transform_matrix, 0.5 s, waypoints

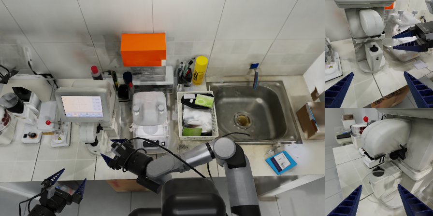R 364 282 192, 49 83 -27, 86 -51 1, 72. L 242 405 209, 88 -40 -25, -40 -91 2, 103. Camera 11 52 1196, 48 -2 -88, -2 -100 1
right matrix: 0.128 0.861 0.493 0.364 0.237 -0.509 0.828 0.282 0.963 0.011 -0.269 0.192; gripper: 0.072
left matrix: 0.236 -0.404 0.884 0.242 -0.085 -0.914 -0.396 0.405 0.968 0.019 -0.250 0.209; gripper: 0.103

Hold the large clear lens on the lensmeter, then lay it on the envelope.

right matrix: 0.146 0.841 0.520 0.330 0.229 -0.540 0.810 0.203 0.962 0.001 -0.272 0.159; gripper: 0.066
